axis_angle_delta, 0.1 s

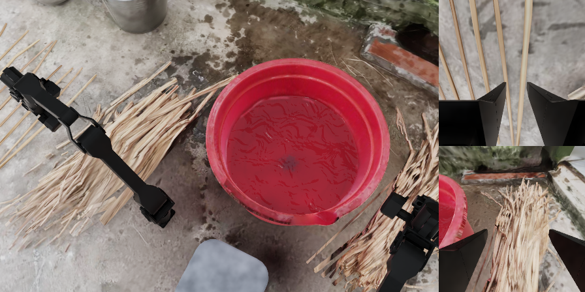R 355 -310 290, 77 0 -63, 0 -100 0, 86. L 43 825 60, 2 17 -98, -8 -98 -17, 28. Camera -265 -92 1677, 31 21 -93, 57 -82 0

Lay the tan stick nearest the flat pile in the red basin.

right position: 0.0 0.0 0.0
left position: 0.1 -0.1 0.0; rotation: -0.18 0.22 -0.96 0.1
